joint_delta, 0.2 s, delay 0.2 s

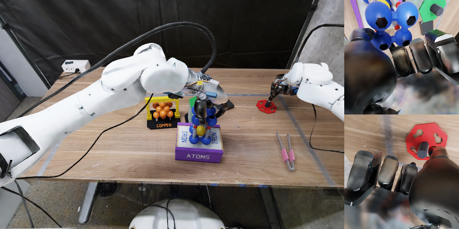R joints -19 -49 -42 -77 -35 -25 37, 670 -430 61, 0 1 -100, -84 55 1, 38, tips -24 -136 242, -22 -187 243, -3 -138 146, 20 -138 142, 36 -148 131. L joints 17 35 55 -126 43 -2 -55, 413 -90 199, 2 0 -100, 67 -74 1, 35, tips -31 145 230, -32 190 231, -6 148 137, 11 154 131, 27 162 117. Camera 30 23 631, 68 1 -73, 1 -100 -1

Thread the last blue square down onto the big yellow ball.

R500500500500500500500502t500499500i500500500m500500500 L513509505502511494516486t500499500i500499500m500500500r500500500
